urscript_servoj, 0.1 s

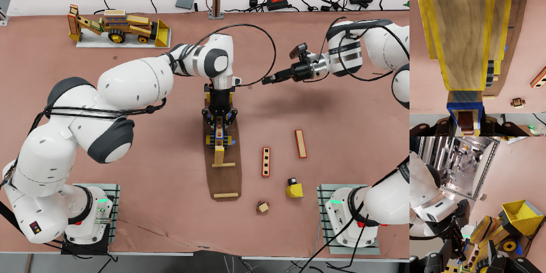R joints 10 31 -3 -119 82 92 -80, 475 -193 181, -22 97 -12, 35 -4 -94, 53. L joints -55 43 10 -81 -38 88 -35, 276 -5 143, -70 0 -71, -1 -100 0, 32. Camera -49 27 1057, 31 3 -95, 0 -100 -3
servoj([0.1778, 0.5417, -0.0587, -2.0703, 1.4367, 1.6036, -1.4005]) # right
rq_move(102) # right
servoj([-0.9683, 0.7477, 0.1811, -1.4197, -0.6567, 1.5300, -0.6068]) # left
rq_move(163) # left

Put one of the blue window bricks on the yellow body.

rq_move(104) # right
servoj([-0.9585, 0.7899, 0.1781, -1.3732, -0.6500, 1.5238, -0.5878]) # left
rq_move(255) # left
